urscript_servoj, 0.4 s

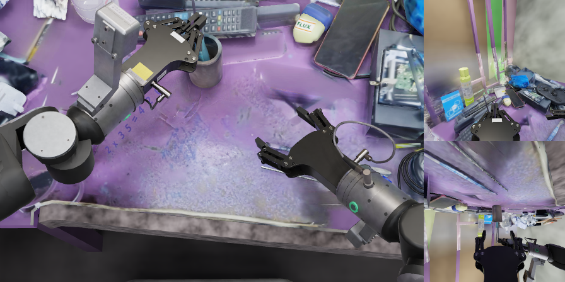R joints 81 69 -127 -127 -108 4 27, 393 -104 134, 69 52 -50, -60 80 0, 69. L joints -45 47 76 -101 -58 -5 14, 531 19 199, 76 -63 -17, -64 -77 0, 3. Camera 151 9 851, 30 -1 -95, -1 -100 1
servoj([1.4155, 1.2098, -2.2088, -2.2103, -1.8789, 0.0744, 0.4697]) # right
rq_move(5) # right
servoj([-0.7818, 0.8119, 1.3347, -1.7589, -1.0153, -0.0850, 0.2376]) # left
rq_move(244) # left

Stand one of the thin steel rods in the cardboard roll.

rq_move(0) # right
servoj([-0.7548, 0.7964, 1.3531, -1.7176, -0.9930, -0.1225, 0.2283]) # left
rq_move(255) # left
